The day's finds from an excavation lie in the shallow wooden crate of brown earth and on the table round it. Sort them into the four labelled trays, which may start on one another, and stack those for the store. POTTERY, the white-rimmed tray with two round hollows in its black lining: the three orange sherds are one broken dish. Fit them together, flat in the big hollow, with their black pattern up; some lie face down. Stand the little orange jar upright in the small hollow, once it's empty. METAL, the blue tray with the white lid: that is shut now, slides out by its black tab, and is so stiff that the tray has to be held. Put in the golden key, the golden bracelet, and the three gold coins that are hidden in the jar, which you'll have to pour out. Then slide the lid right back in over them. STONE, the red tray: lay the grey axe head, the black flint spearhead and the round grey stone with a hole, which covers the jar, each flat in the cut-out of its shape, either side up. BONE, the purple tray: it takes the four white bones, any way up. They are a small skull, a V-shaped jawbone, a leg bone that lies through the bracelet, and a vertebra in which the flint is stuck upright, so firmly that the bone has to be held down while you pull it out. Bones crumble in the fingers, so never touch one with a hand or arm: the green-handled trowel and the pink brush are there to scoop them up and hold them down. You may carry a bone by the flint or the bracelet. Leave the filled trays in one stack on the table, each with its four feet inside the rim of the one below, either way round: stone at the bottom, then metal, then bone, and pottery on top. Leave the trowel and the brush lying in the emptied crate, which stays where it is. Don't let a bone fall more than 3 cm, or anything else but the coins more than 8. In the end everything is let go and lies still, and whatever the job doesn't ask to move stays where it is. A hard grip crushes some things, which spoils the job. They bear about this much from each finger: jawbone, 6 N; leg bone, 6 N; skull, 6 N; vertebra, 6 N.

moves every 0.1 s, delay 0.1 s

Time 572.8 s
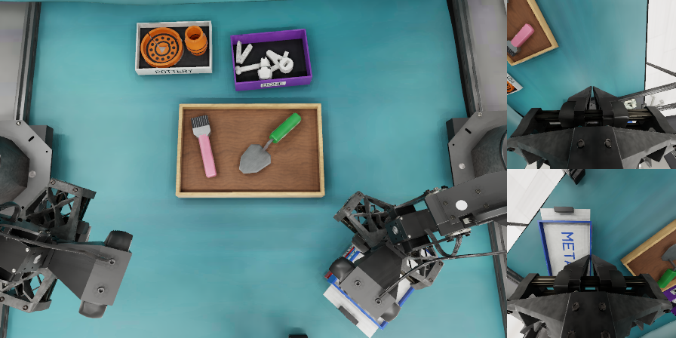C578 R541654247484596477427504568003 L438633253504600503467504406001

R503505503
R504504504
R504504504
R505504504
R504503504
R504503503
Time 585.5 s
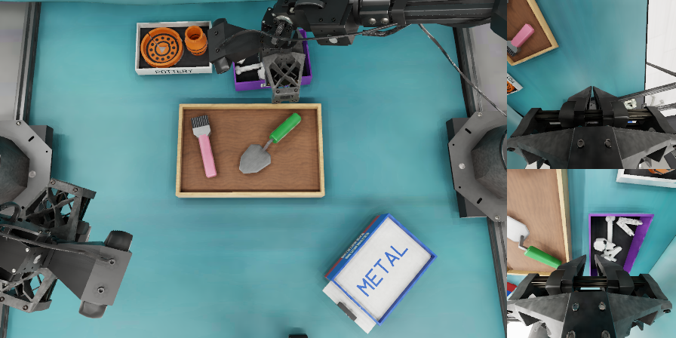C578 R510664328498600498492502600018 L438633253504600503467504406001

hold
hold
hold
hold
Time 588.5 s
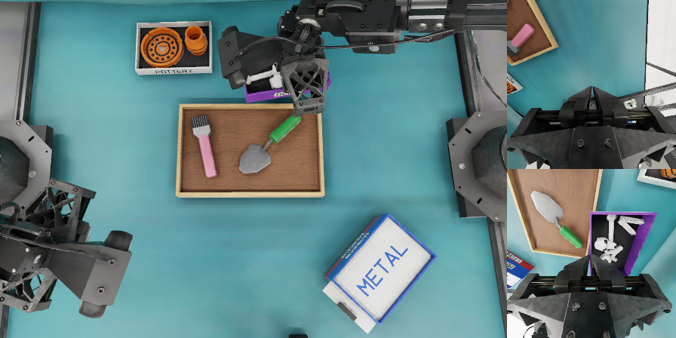C578 R517649316499600497484503599003 L438633253504600503467504406001

R522495460500490500498
R517497470500493500498
R518497471500493500498
R520497468500492500498
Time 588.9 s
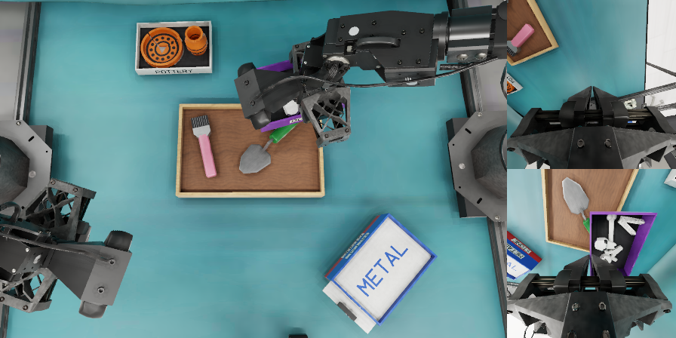C578 R523648304499600497474502597003 L438633253504600503467504406001

R523497462500491500498
R517498470500493500498
R518499471500493500498
R520499468500493500498
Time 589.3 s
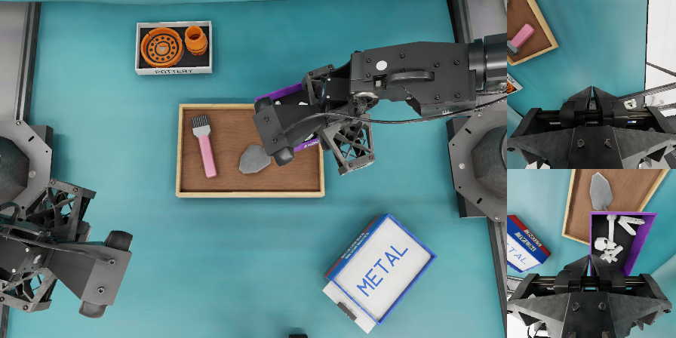C578 R528646293499600497466502594003 L438633253504600503467504406001

R523498463500491500498
R518500471500493499498
R518500472500493499498
R521500469500493499498
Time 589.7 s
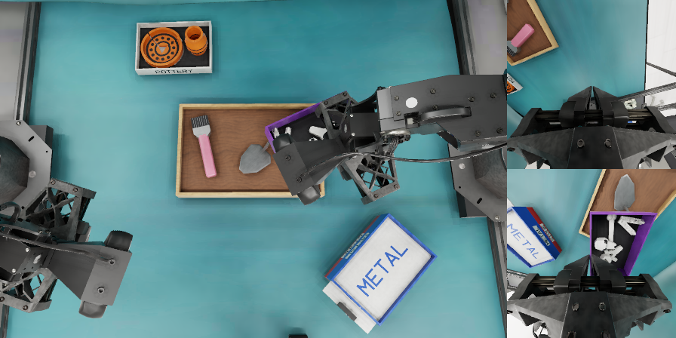C578 R534645283498600497459502591003 L438633253504600503467504406001

R524500463499491499498
R520500471500492499498
R520501473500493498498
R521501470500493498498
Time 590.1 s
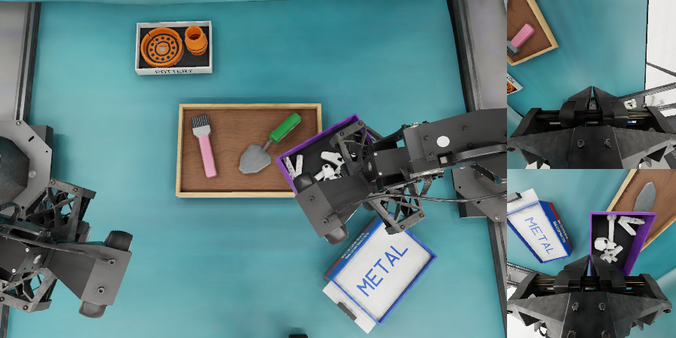C578 R539643272498600497451502587003 L438633253504600503467504406001

R524500464500491499498
R520501472500493499498
R520501473500493498498
R521501472501493498498
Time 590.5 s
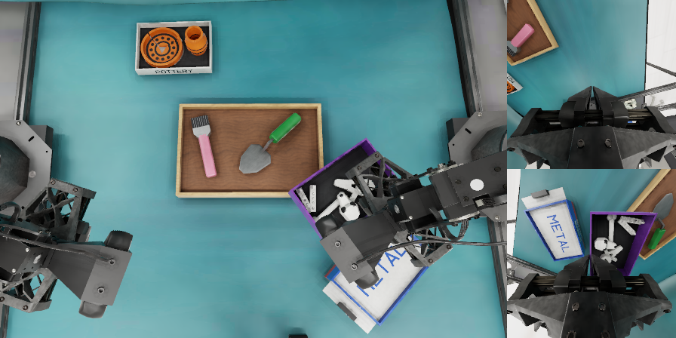C578 R545642261498600496444502583003 L438633253504600503467504406001

R524500465500491498498
R521502473501492498498
R519503475501493499498
R518503476500494499498
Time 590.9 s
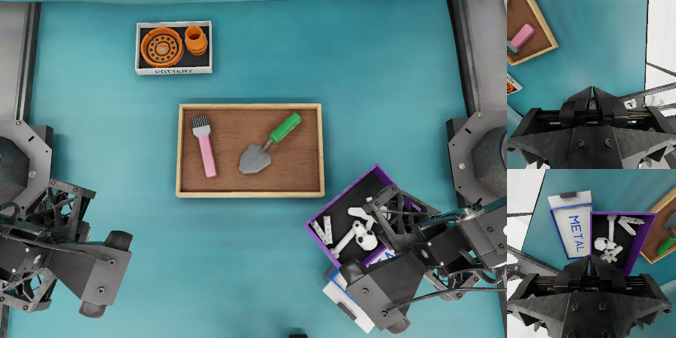C578 R551641251499600496438503578003 L438633253504600503467504406001

R518502476501493499498
R516502480501494499498
R511503486501496499498
R508503488500496499498
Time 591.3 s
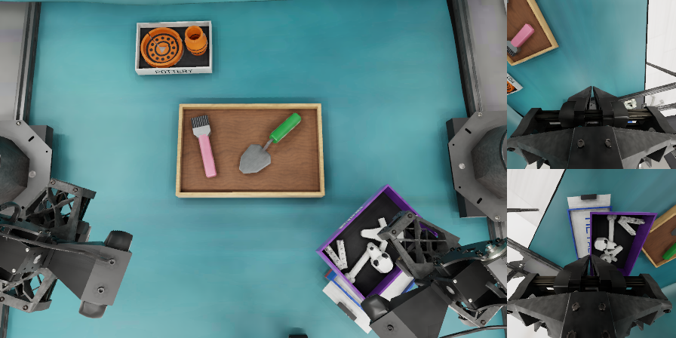C578 R556641243500600496433503574003 L438633253504600503467504406001

R506504490500497499498
R506505490
R505506490501497500498
R505506490501497499498
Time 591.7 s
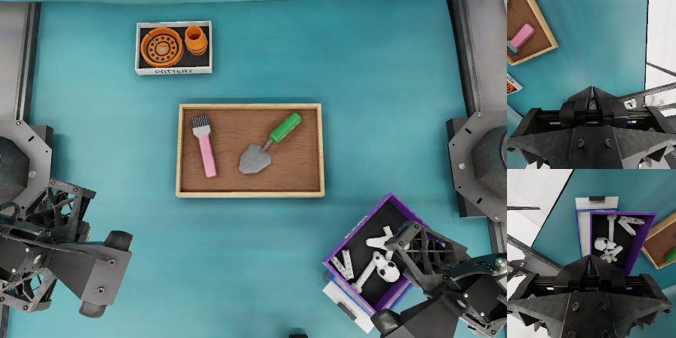C578 R558641240500600496431503572003 L438633253504600503467504406001

R504506492
R503507494
R502509495
R502508497
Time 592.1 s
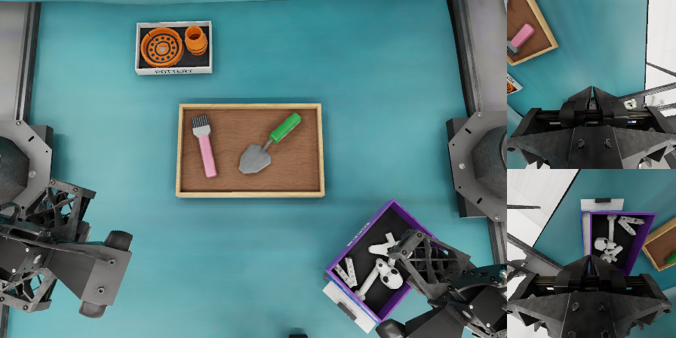C578 R559642238500600496430503571003 L438633253504600503467504406001

R502506498
R502506499
R503506499
R502506500
R502506500
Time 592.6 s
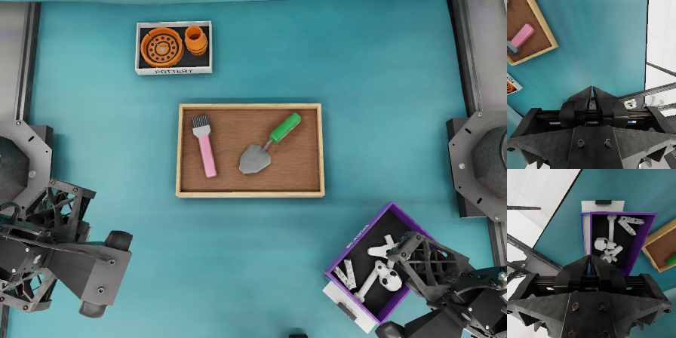C578 R559643237499600496430503571003 L438633253504600503467504406001

R503505500
R502503500
R502502501
R501502501
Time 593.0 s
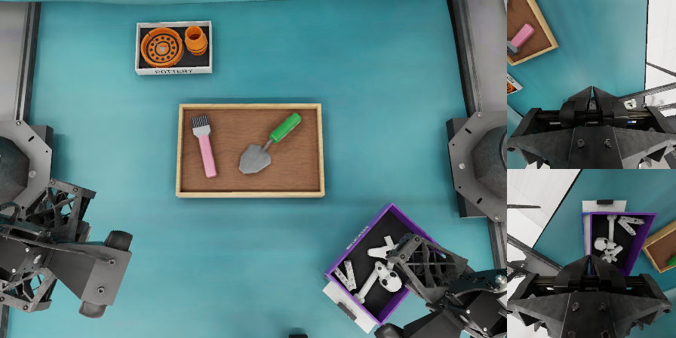C578 R559643237500600496429503571003 L438633253504600503467504406001

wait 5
R502500499
R504500497
R507502494500499501498
R509502493
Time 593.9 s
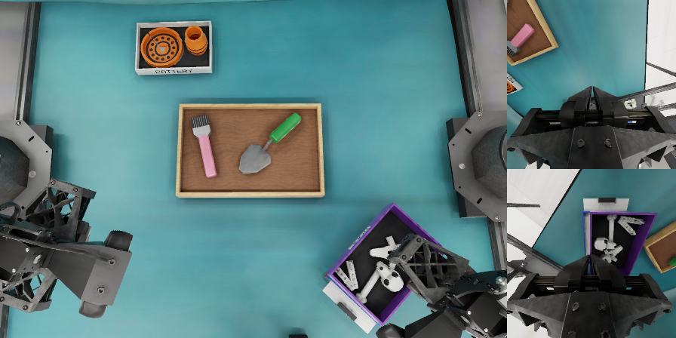C578 R560644237501600497429503571003 L438633253504600503467504406001

R507502495
R505502496
R503501496
R502503498
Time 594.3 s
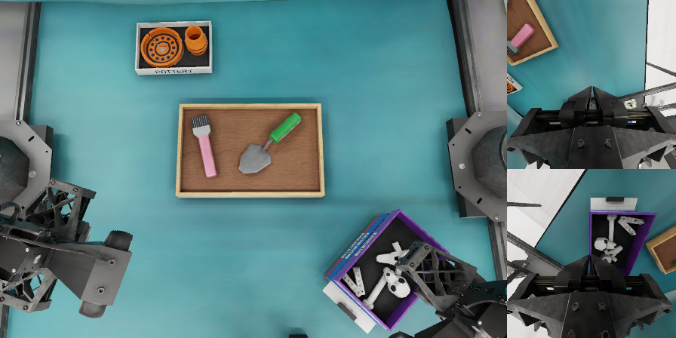C578 R563645234501600497429503570003 L438633253504600503467504406001

R501506500
R500506501
R500505500
R500505500
